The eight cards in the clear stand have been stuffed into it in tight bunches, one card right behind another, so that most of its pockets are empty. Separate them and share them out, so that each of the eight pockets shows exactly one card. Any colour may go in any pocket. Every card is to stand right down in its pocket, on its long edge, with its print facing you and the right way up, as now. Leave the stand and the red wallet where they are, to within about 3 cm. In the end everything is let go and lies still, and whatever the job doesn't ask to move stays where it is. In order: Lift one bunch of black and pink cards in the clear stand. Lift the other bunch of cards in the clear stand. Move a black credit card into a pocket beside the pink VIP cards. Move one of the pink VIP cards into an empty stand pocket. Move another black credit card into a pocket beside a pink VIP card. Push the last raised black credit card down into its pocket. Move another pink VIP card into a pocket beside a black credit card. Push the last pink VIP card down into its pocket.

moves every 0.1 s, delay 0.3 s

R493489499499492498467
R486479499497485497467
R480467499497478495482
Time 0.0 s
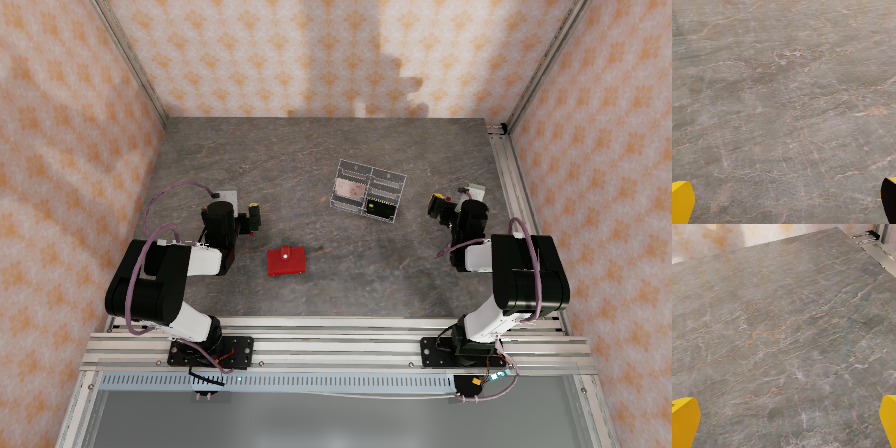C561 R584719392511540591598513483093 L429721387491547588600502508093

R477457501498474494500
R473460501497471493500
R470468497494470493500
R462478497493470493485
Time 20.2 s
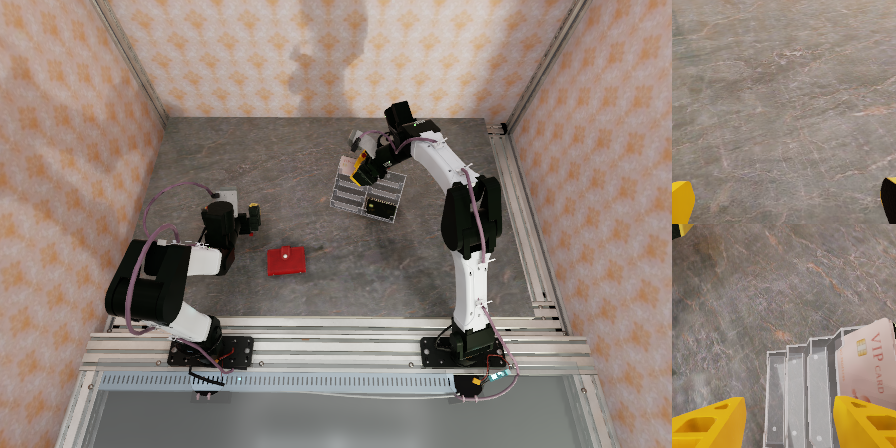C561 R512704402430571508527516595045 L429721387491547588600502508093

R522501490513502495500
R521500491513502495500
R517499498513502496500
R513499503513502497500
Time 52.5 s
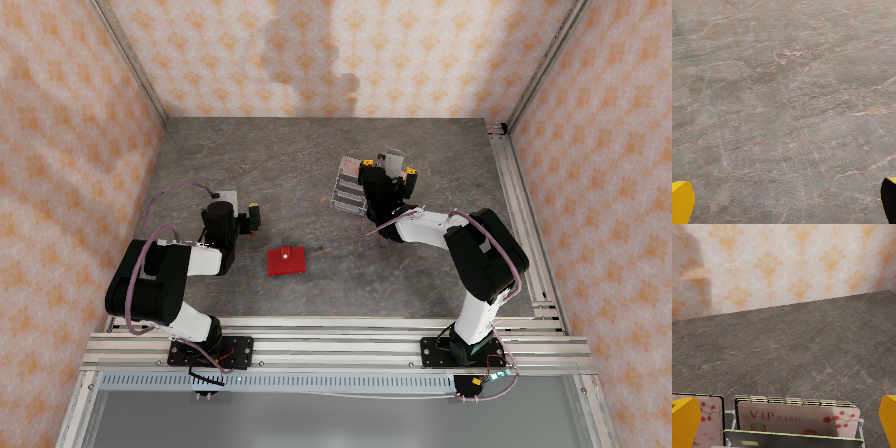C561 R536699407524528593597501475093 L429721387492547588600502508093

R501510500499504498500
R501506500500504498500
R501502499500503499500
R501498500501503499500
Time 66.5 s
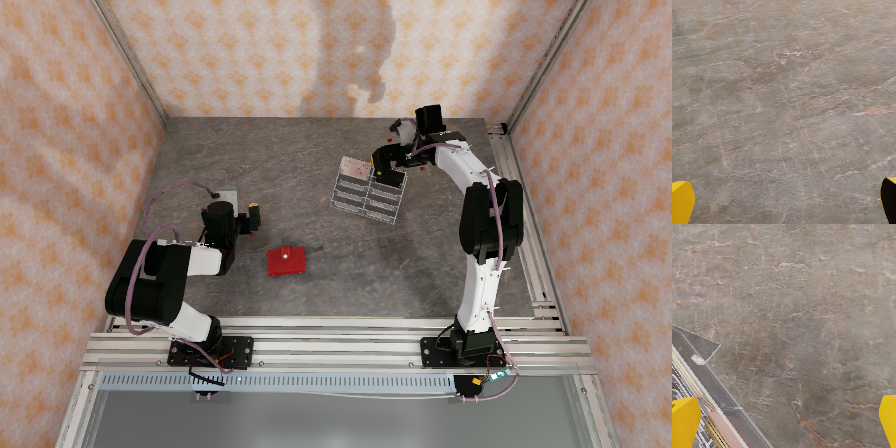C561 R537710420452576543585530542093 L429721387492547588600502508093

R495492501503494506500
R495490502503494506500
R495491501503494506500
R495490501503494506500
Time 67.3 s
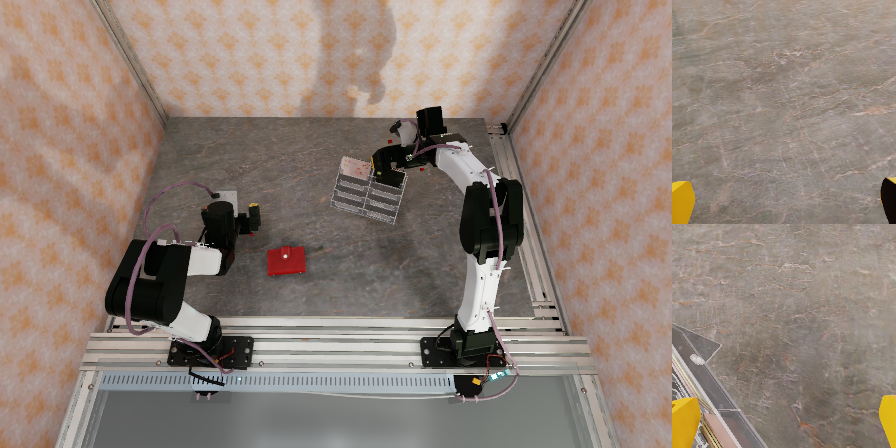C561 R536711420449574543584532544093 L429721387492547588600502508093

R498496500
R500497500
R500497501
R500497501
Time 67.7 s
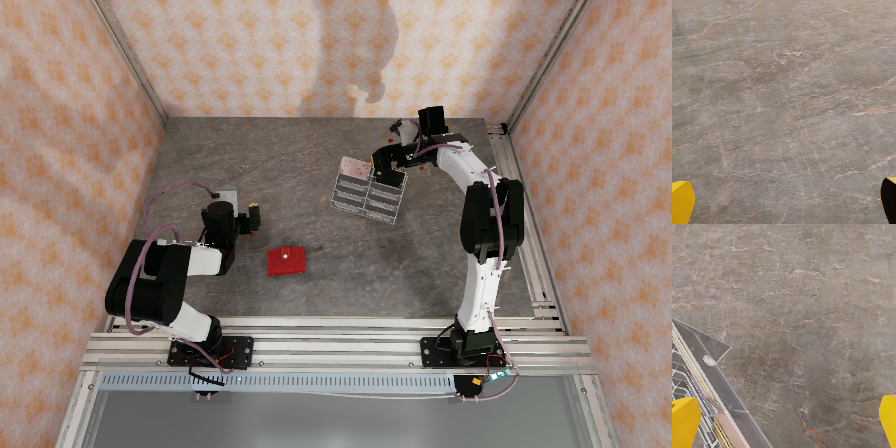C561 R535710420445572542581534547093 L429721387492547588600502508093

R501497501
R501498501
R501498501
R501497501
R500498501
R500498501
R500498501
R500498501
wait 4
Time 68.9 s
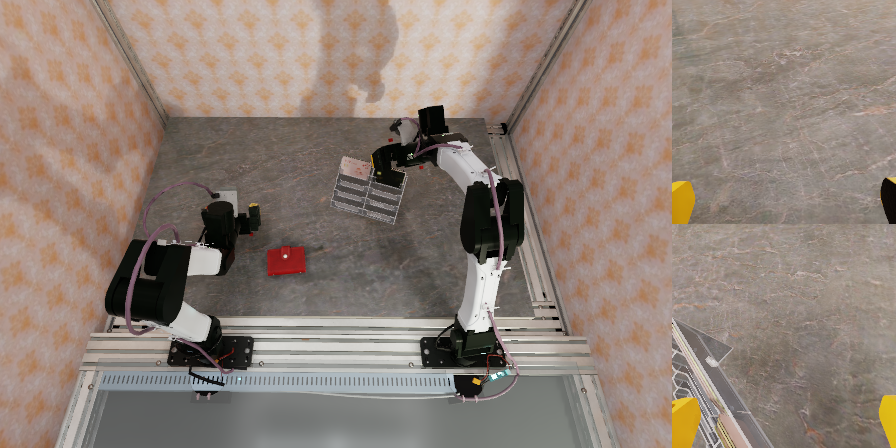C561 R535709420445572543581534548093 L429721387492547588600502508093

R501502498
R502505496
R502507495
R502510494
R502511492
R501510493
R501507493
R501506494
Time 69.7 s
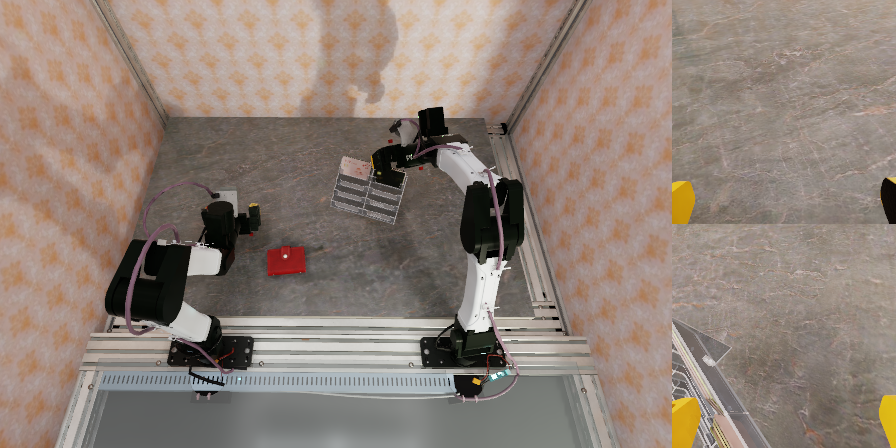C561 R535711420445572543581534548093 L429721387492547588600502508093

R500503494
R500501495
R500498496
R501498496
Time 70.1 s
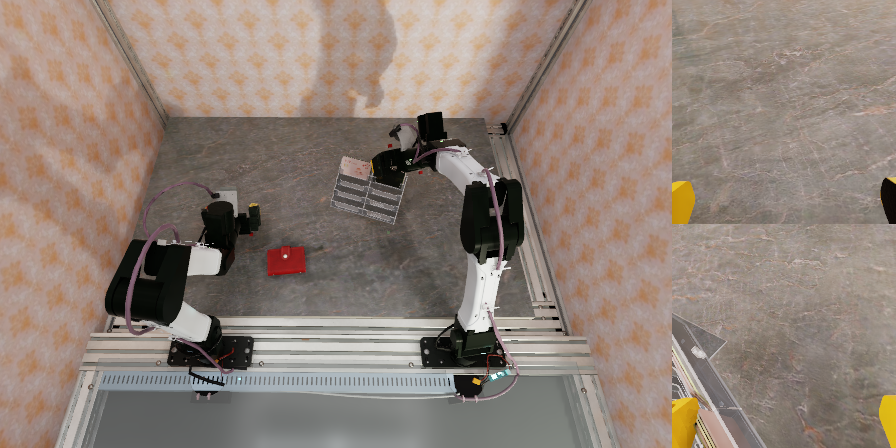C561 R535714419445572542581534547093 L429721387492547588600502508093

R501499495
R501499495
R500497495
R500494498
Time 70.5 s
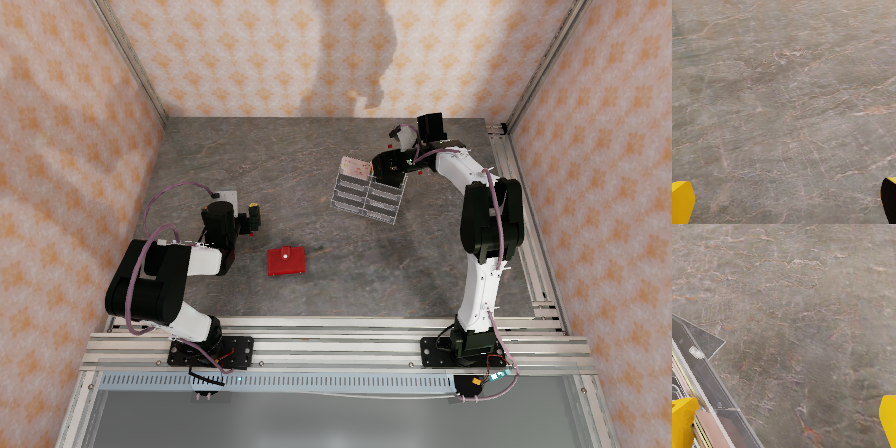C561 R535714419445572542581534548093 L429721387492547588600502508093

R500494500
R501498501
hold
R501503499
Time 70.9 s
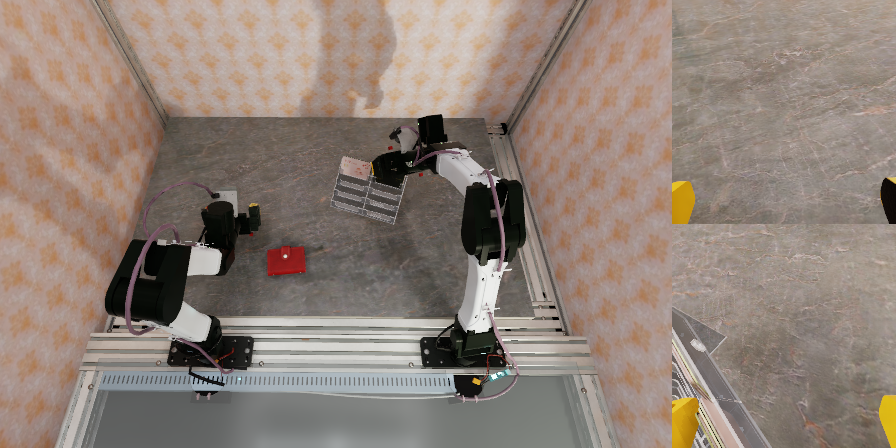C561 R535714418445572542581534548093 L429721387492547588600502508093

R500503499
R500502499
hold
hold
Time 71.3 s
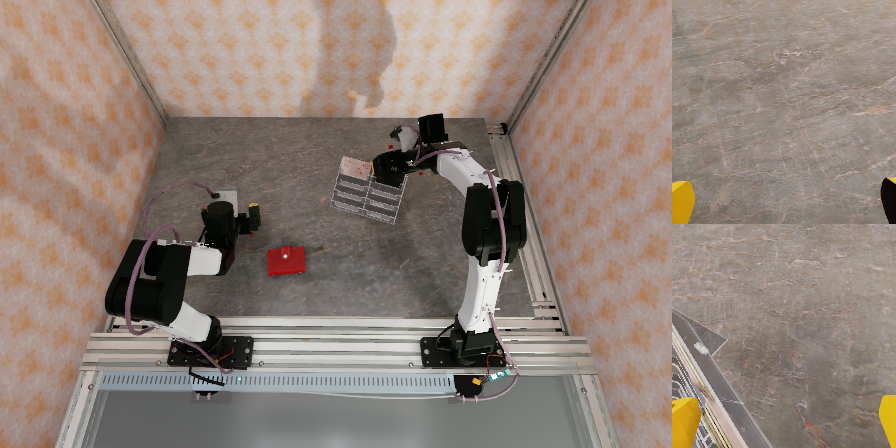C561 R536713418445572543581533548093 L429721387492547588600502508093

R501501500
R502501500
R503501500
R503501500
R504500499
R505500499
R505501499
R504501499
R503500498
R503500499
R503500499
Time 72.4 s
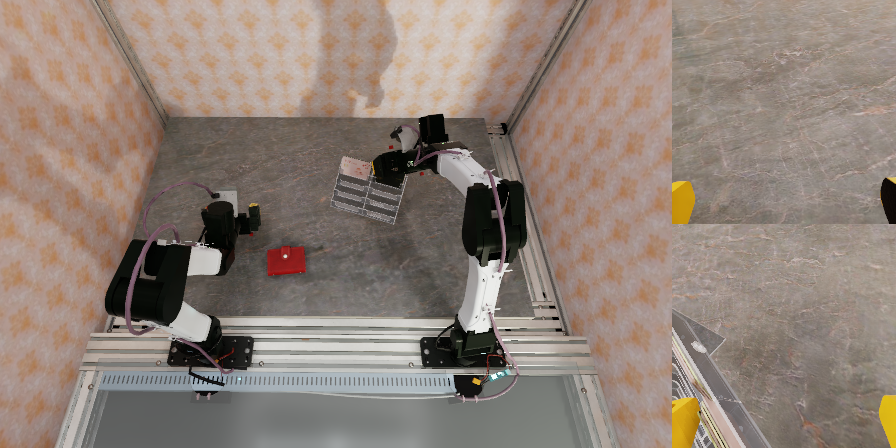C561 R536714418445572543581533547093 L429721387492547588600502508093

R503500499
R501500498
R501500498
R501500498
hold
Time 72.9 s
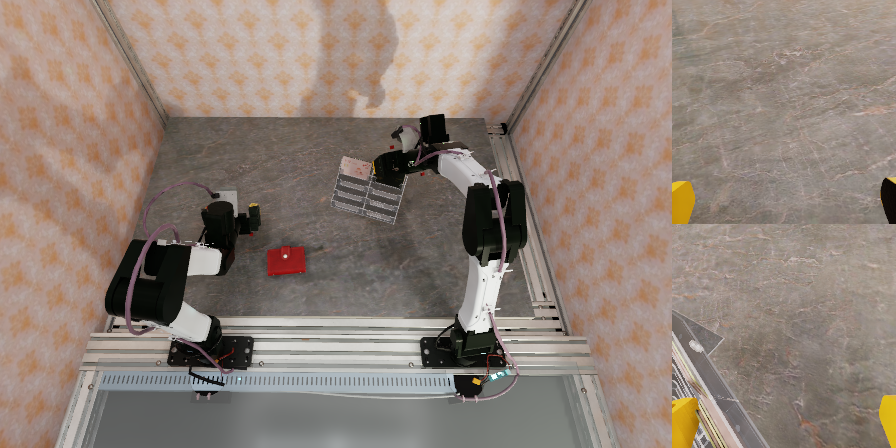C561 R537714418446572543582533547093 L429721387492547588600502508093

hold
R499500498
R499500498
R499500498
hold
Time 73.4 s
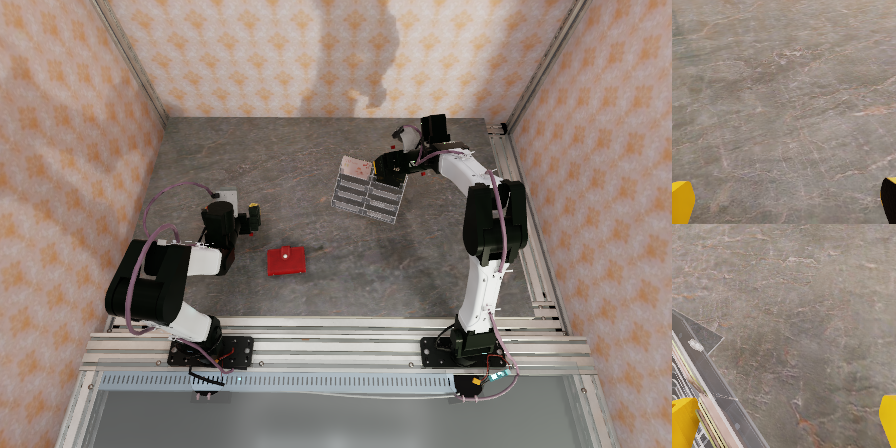C561 R537714418446572544582533547093 L429721387492547588600502508093

hold
R498499500
hold
hold
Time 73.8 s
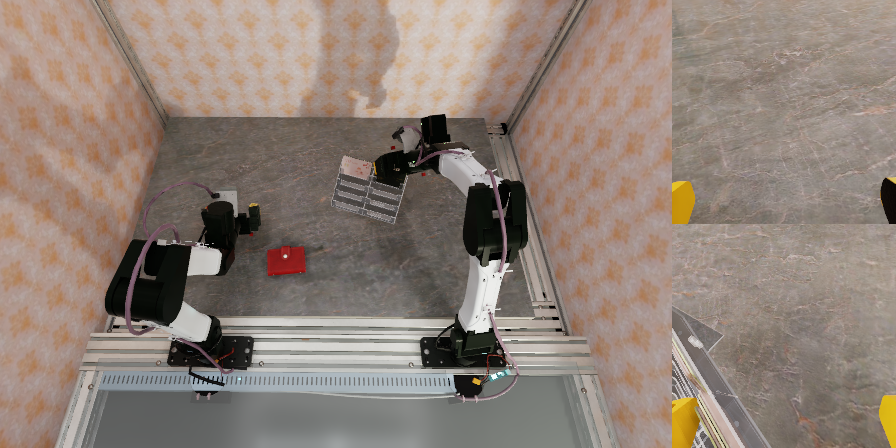C561 R537714418446572543582533547093 L429721387492547588600502508093

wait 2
R498498500
R497497499
R497494499
R497491499
R500484499
R502478499
R505471498503499501500
R507468497506498501500
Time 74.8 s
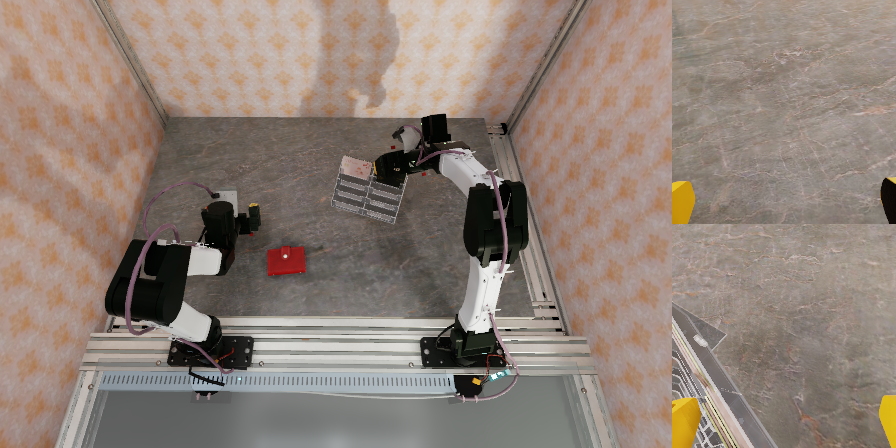C561 R537713417445572542581534547093 L429721387492547588600502508093

R513473490512496503500
R517481484516495504500
R519490478520493505500
R517490482525491506500
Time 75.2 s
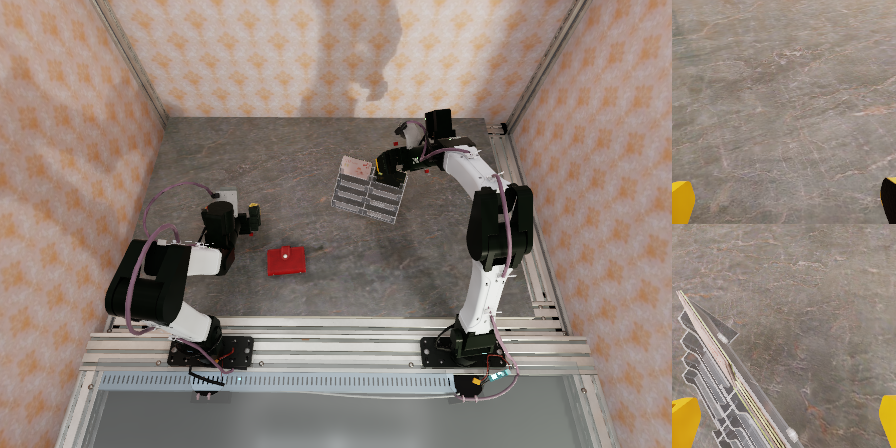C561 R539704415444570544580533550093 L429721387492547588600502508093

R514488486530490506500
R512486487532489506500
R507488488534489506500
R504490488534489506500
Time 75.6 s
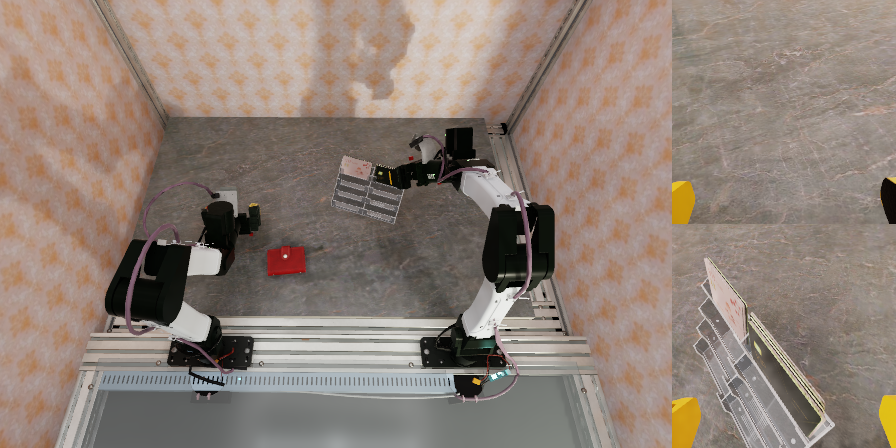C561 R545705405439562549577531556093 L429721387492547588600502508093

R500489496527491505500
R499489498527492504500
R499488499527492504500
R499494497521494503500
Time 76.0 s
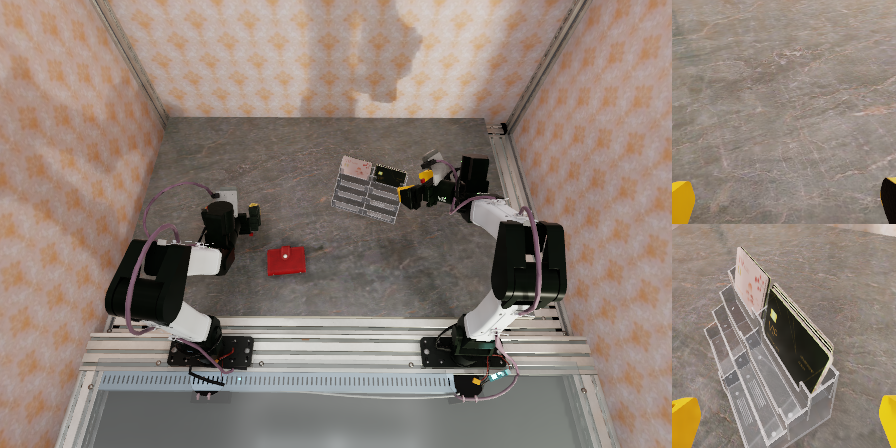C561 R549707397431546556570522568093 L429721387492547588600502508093

R497496503517495502500
R494498509515496502500
R493505509511497501500
R494511506506498501500
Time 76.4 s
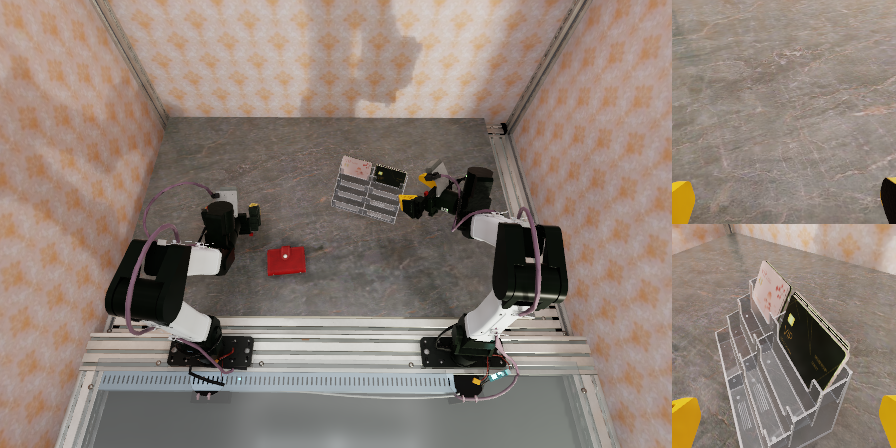C561 R548706394426532559565511576093 L429721387492547588600502508093

R494510507503500501500
R492509508
R491511508
R491513509
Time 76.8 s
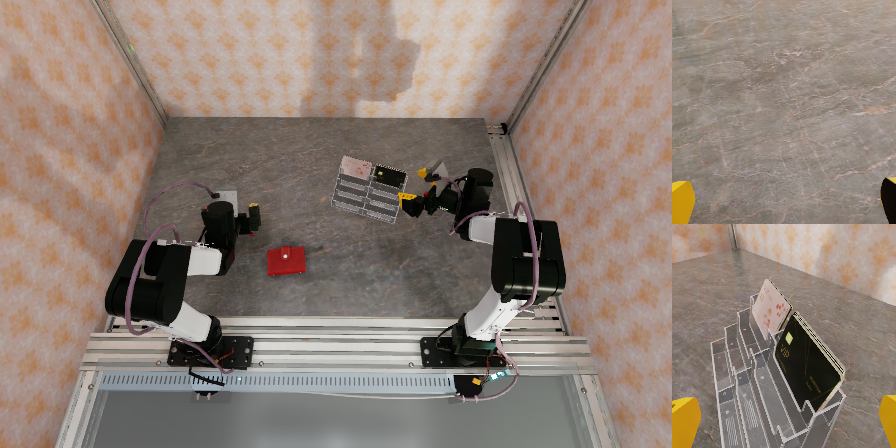C561 R548704396424525560563503578093 L429721387492547588600502508093

R495512509
R497511509498502501500
R499509510498503501500
R500509510498503501500
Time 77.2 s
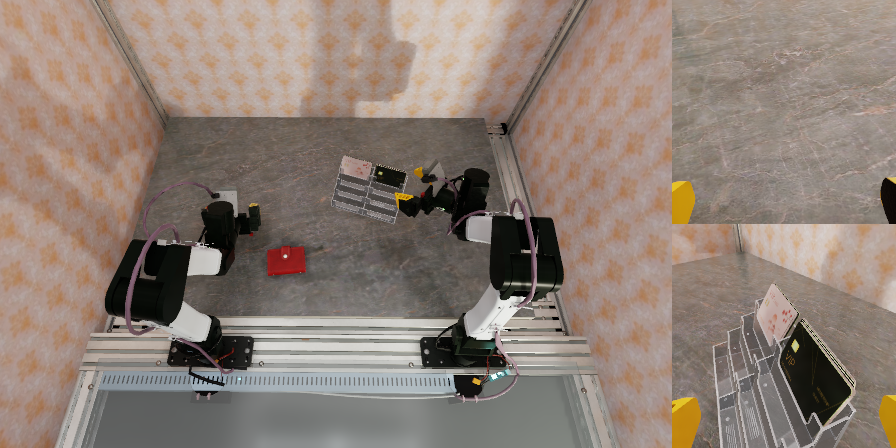C561 R545704396423524559561501579093 L429721387492547588600502508093

R500509509498503501500
R500509509498503501500
R500506509
R501501507
